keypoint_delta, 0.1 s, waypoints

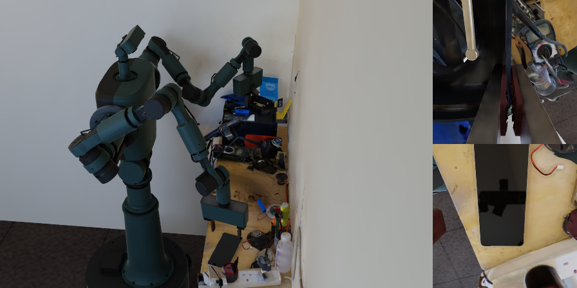R 34 1188 1209, 6 99 12, 93 -1 -37, 85. L 137 1055 1855, 3 100 -1, -68 2 -74, 2. Camera 1298, 0 56 83, 100 0 0

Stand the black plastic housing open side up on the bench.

R501500500493500501501502498 L519494468513501502506500497
